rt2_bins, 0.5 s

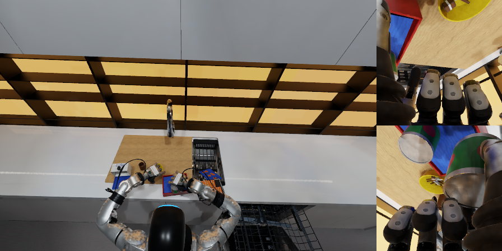R 275 4 151, 6 15 -99, -53 -84 -16, 53, tips -10 -63 143, -10 -130 145, 3 -82 91, 19 -84 92, 32 -91 84. L 343 118 117, 12 -13 -99, 69 -70 17, 65, tips -10 63 141, -9 144 141, 6 89 85, 19 95 85, 32 100 78. Camera -66 -42 963, 71 -1 -71, 1 -100 3

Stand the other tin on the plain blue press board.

0 152 141 106 128 129 129 137 128 128 128 128 128 128 128 128 128 128 128 128 128 128 128 128 128 128 128 128 128 42 128 128 128 128 128 128 128 128 128 128 128 128 128 128 128
